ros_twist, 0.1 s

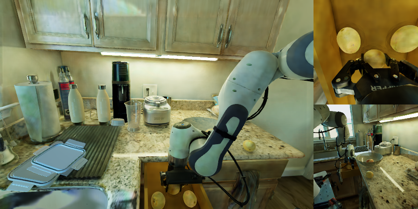R 459 399 -136, 0 2 -100, 32 95 1, 58. Camera 89 679 439, 86 -39 -32, -40 -92 5

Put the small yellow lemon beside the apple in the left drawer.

twist: {linear: {x: 0.000, y: 0.000, z: 0.000}, angular: {x: -0.02, y: -0.02, z: 0.00}}
gripper: {position: 0.018}
